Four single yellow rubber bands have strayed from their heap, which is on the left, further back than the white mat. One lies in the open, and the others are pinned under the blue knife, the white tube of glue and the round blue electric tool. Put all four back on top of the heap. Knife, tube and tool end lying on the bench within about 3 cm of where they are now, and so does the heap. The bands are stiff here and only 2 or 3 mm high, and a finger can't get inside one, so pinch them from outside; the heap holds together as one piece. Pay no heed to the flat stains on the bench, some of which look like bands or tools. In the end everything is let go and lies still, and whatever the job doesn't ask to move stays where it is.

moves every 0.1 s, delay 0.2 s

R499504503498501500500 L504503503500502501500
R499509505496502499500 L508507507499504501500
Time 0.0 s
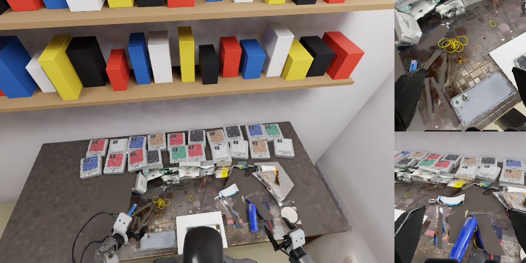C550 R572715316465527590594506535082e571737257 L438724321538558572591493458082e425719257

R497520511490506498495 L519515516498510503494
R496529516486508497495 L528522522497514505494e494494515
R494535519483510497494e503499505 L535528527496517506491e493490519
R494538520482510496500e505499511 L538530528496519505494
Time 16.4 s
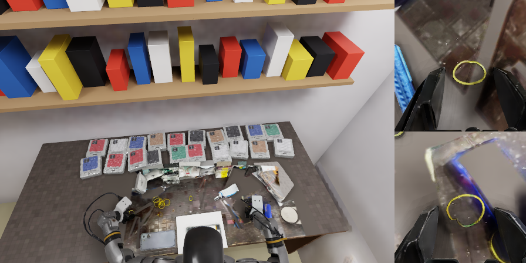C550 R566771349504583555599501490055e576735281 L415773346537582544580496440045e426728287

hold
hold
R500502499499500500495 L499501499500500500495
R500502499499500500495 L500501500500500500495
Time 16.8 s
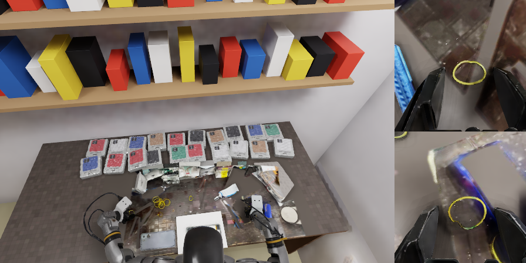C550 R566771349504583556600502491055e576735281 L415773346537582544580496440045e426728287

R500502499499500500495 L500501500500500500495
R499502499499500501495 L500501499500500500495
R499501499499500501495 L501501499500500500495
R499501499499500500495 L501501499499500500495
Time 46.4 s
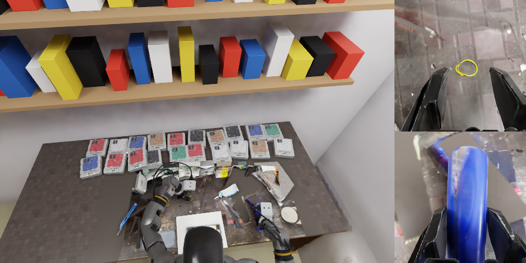C550 R573764339504582557600501490036e577734272 L490767363554584496499496400039e451723320

R475514499 L499518500500506501500
R484517498e496505498 L498517500500504501500
R491514500e499501497 L497515500
R498510499 L496510499
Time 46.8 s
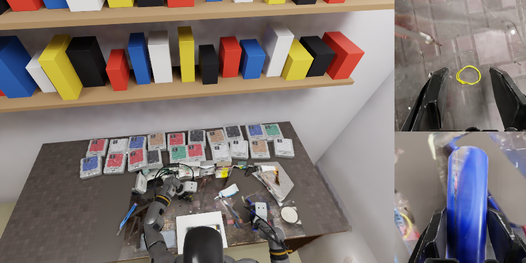C550 R565767340503582557600503491036e575737273 L492771363555583493492496400039e453725321

R497506499 L497506499
R498504498499500500520 L497504499
R498502498499499501520 L497503499
R498502498499499501516 L498503499
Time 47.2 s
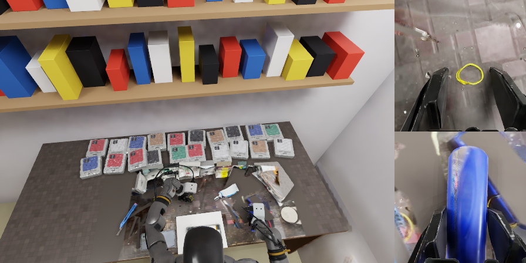C550 R565769340504582557600502491039e575737272 L491773364554584493492496400039e454725321

R498502498 L498503499
R499503498 L498502499
R499503498 L499502499
R499503498 L499501499
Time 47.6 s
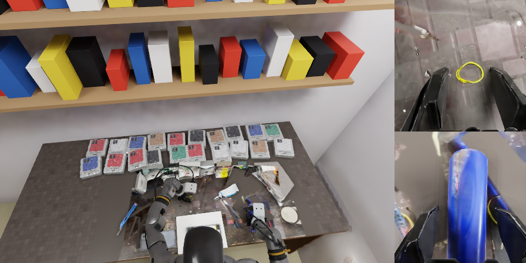C550 R565768340503582557600502491055e575737272 L491773363554584492492497400039e454725321

R499503498 L499501499
R499502498
R499502499
hold
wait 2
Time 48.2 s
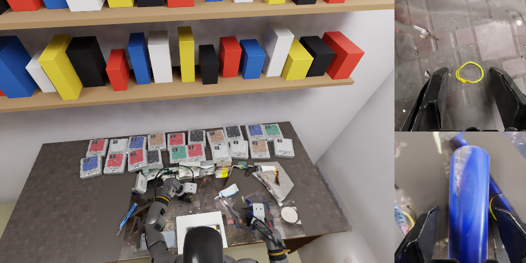C550 R565769339503582557600502491055e575737272 L491773363554584493491497400039e454725321

hold
R500492501500499499500 L499501500500500500495
R499485502499497498500 L499501500500500500495
R494471505498491497500 L499501499499500500495
R492462508496486495500 L500501499499500500495
